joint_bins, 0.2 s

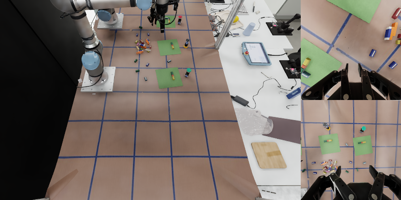R joints 95 -92 90 -93 -93 5, 489 -212 360, 9 -4 -100, 0 -100 4, 87. L joints -90 -98 -125 -48 90 56, 443 243 69, -1 0 -100, -83 -55 1, 34. Camera 416 -1107 1033, 0 47 -88, 100 1 0

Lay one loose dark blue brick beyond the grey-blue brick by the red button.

128 128 128 128 128 128 254 117 126 121 137 128 142 98
